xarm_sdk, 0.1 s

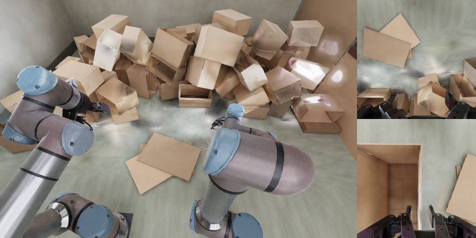R 464 -278 183, 0 0 -100, 1 100 0, 35. L 369 336 543, 48 -2 -88, 1 100 -2, 88. Camera -116 -35 1074, 66 3 -75, 5 -100 0
right.set_servo_cartesian([463.8, -277.8, 182.5, 179.8, 0.3, 179.7])
right.set_gripper_position(340)
left.set_servo_cartesian([369.2, 336.0, 543.0, -178.9, 28.7, -179.8])
left.set_gripper_position(850)

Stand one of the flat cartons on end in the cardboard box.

right.set_servo_cartesian([460.9, -261.8, 245.6, 179.2, 0.3, 175.6])
right.set_gripper_position(734)
